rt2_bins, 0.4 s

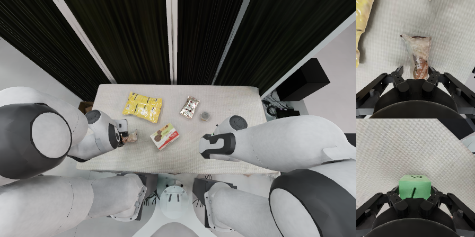R 299 -206 39, 2 2 -100, -65 76 0, 85. L 268 354 19, -1 -1 -100, -96 -29 1, 72. Camera 96 4 849, 37 2 -93, 9 -100 1

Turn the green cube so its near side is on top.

0 127 127 129 128 128 129 120 128 128 128 128 129 128 111
